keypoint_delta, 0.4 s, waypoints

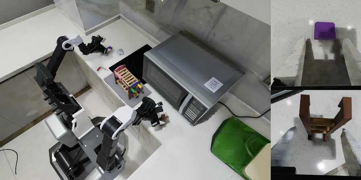R 156 898 358, 75 65 16, 20 0 -98, 69. L -247 969 1023, 50 56 67, 80 0 -60, 54. Camera 989, 0 85 53, 100 0 0

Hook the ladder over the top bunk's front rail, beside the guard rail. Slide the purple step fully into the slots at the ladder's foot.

R514512503499501505501502496 L505511510504500496497500502
